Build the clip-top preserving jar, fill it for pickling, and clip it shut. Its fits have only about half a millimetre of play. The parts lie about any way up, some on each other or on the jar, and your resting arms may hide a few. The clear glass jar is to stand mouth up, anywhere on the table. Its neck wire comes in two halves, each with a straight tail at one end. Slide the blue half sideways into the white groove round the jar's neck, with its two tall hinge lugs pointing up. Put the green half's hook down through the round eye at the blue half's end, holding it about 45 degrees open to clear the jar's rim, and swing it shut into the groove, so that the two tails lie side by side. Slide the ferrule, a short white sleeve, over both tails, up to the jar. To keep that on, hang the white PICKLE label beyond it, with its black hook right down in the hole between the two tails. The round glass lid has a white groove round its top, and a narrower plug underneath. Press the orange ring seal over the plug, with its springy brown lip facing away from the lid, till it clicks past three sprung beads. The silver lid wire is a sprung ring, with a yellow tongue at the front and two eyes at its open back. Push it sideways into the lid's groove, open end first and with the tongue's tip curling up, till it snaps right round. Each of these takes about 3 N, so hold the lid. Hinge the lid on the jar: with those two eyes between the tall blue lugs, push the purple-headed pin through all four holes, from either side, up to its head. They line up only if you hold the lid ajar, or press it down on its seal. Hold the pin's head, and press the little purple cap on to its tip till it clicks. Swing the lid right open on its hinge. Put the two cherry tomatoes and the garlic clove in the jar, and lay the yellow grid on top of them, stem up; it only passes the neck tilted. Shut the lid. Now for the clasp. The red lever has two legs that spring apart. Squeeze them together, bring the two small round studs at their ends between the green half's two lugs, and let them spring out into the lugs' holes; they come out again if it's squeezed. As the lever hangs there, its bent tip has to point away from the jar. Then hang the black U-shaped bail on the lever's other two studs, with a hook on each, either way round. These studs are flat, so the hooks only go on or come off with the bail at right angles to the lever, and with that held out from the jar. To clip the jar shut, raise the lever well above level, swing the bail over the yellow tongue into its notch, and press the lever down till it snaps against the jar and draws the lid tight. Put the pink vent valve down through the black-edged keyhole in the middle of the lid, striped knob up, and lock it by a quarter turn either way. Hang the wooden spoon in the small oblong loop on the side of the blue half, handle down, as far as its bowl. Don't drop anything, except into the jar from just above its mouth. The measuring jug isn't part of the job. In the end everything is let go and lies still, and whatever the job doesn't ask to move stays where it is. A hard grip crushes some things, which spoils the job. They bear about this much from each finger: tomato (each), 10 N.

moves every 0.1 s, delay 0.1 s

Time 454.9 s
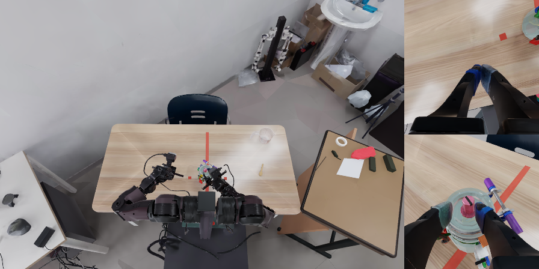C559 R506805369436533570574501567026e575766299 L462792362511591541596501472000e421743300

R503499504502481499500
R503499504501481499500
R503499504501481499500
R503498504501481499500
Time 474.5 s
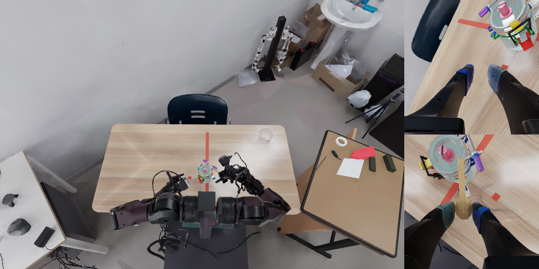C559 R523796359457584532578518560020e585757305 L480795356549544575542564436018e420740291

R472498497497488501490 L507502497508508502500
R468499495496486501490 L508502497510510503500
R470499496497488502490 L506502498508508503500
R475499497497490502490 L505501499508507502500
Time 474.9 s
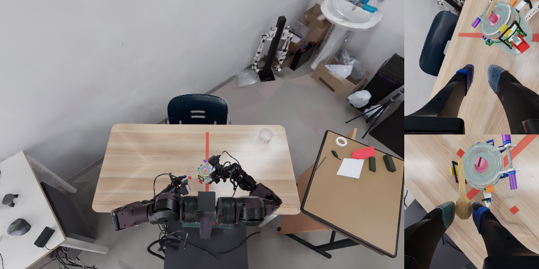C559 R512795357450584520566522572020e579760311 L483796355556538574532572439018e421742291

R478500497497490501490 L505500500508507502500
R479499497497491501490 L505502499506506502500
R483499498498493501490 L504500500506505501500
R487499499498494501490 L503500500505504501500
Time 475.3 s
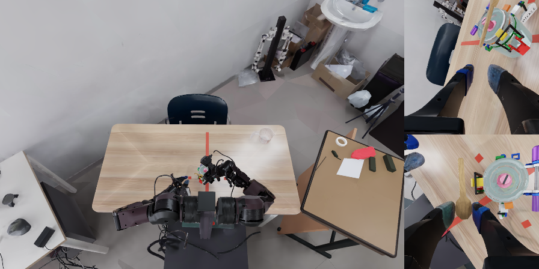C559 R504795355447584510557526578020e573762316 L485796354562532572526578443018e421744291

R493500500499497500490 L501500500502502501500
R498500501 L504500499505506502500
L507501498509509502500
R501500502 L506502499509508502500
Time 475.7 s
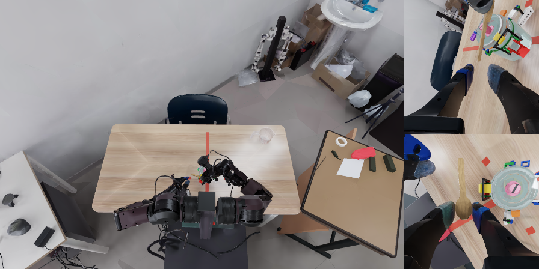C559 R502795354446584508555528579020e572762317 L486797354567528569519583447018e422745292

R501500502 L507501499509508503500
R501500502 L508500498510509503500
L507501498509509503500
L504501500505505501500
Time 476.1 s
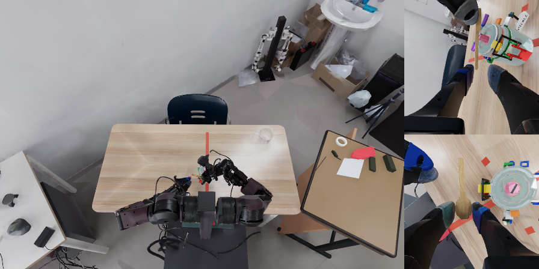C559 R502795355446584508555527579020e572762318 L489797352574523564510589456018e423747292

L502500501502502500500
hold
hold
hold
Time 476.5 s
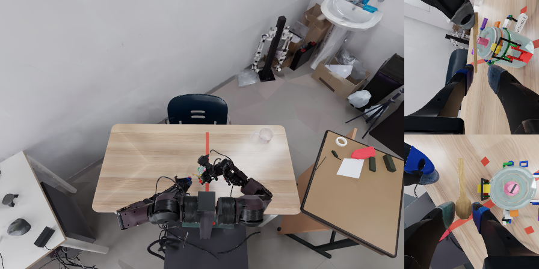C559 R502795355447584508555527579020e572762318 L489797353575522563510590457018e424748293

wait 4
L504501504
L508502508
L510502511
L509501510501500499500
L506500508
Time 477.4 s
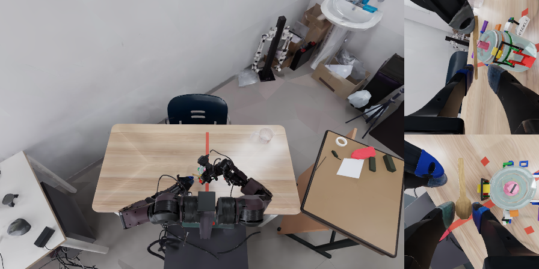C559 R502795355447584508555527579020e572762318 L493798356575521562510590458018e425751294

L505502506
L505502505
L504501504
L504501504
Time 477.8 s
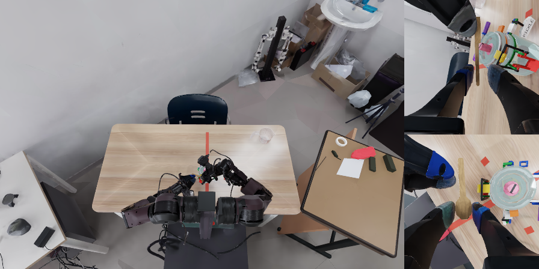C559 R502795355447584508555527579020e572762318 L495798357576520562510590458018e427753295

L504502505
L504502505
L502501503
hold
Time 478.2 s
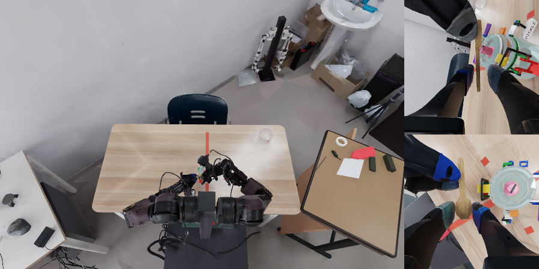C559 R502795355447584508555527579020e572762318 L496798359576520562510590458018e428754296

L499501501499500501483
L499501501499500501483
L499501500500500501493
hold
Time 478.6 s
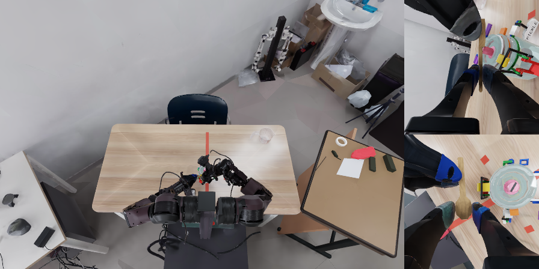C559 R502796355448585508555527579020e572762318 L496798359576520562510590458004e428754296

hold
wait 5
R500500500500500500514
R500500500500500500511
R500500500500500500508
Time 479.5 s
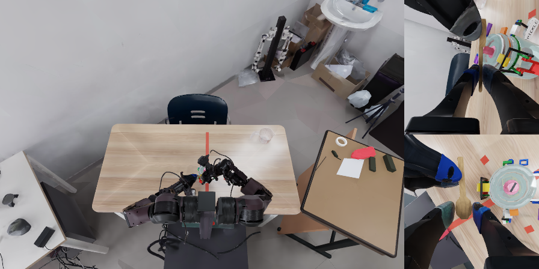C559 R502796355447585508555527579029e572762318 L496799359576522562509590458004e428754296

L500497502
L500497501
hold
R504494499
R508488499
R513480499
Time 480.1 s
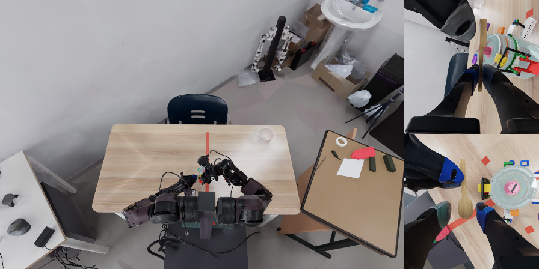C559 R502793354446584507554528579029e572761318 L496799359576521562509590458004e428754296

R518477499
R513485500
R507495502
R503501500
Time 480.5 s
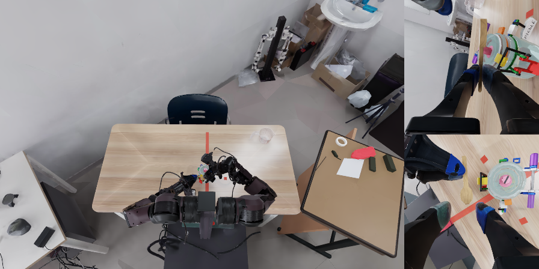C559 R506787354446584508554527579029e575760318 L496799359576521562509590458004e428754296

R502501499
R502501500
R502501500
R502501500
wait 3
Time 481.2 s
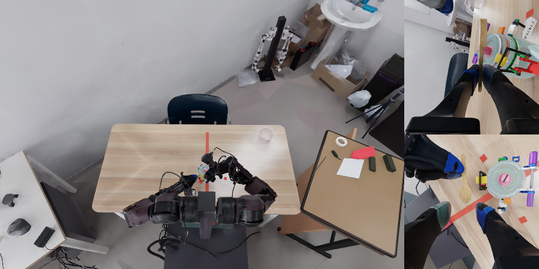C559 R507788354447584508555527579029e577760316 L496799359576521562509590458004e428754296

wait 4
R500501498504502507500
R501503497508504514500
R504507493508505516500
R504508493507506515500
R504507493508506516500
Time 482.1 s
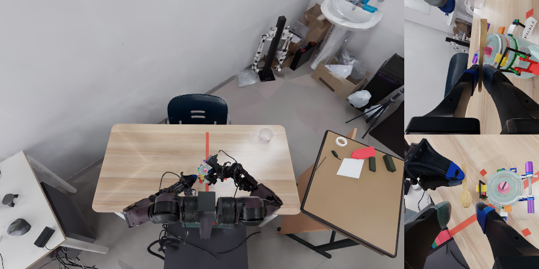C559 R507788354431569522555529579029e582759306 L496799359576521562509590458004e428754296

R503507492508505516500
R504508491507505515500
R504508492507505516500
R505510493507506516500
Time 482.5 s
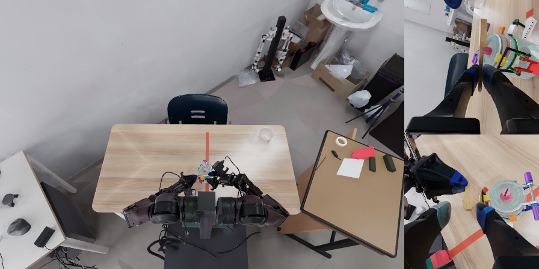C559 R507788353419546536552531579029e585758294 L496799359576521562509590458004e428754296

R505511493507506515500
R503510493507506515500
R502508493507506516500
R501508493507505517500
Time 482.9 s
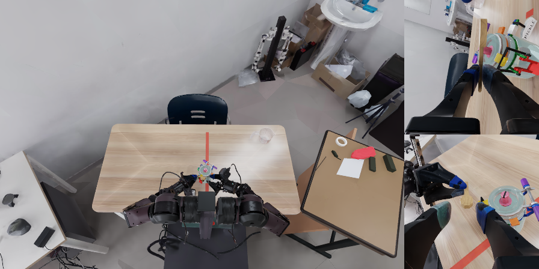C559 R509790351415522547552532579029e584759287 L496799359576521562509590458004e428754296

R502508493507505517500
R501508493507506517500
R499508492507505517500
R498512494504503513500e487510507
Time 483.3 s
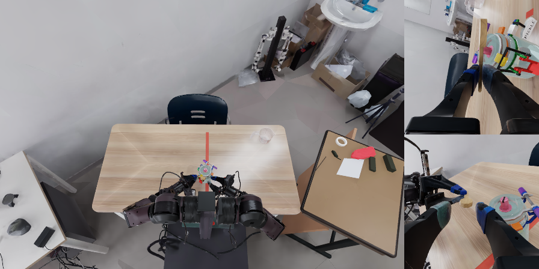C559 R511791350417494555550534580029e579763285 L496799359576521562509590458004e428754296

R498514497502502508500e492508511
R498511499502501504500
R497509499502501504500
R497508498502501504500
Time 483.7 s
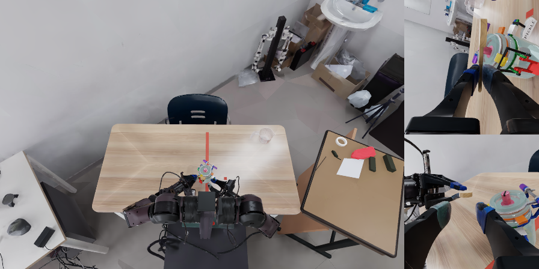C559 R511796349419486557550535579029e576765287 L496799359576521562509590458004e428754296

R497508499502500504500
R496507498502500504500e494505512
R496505499501500503500e497503511
R497503498
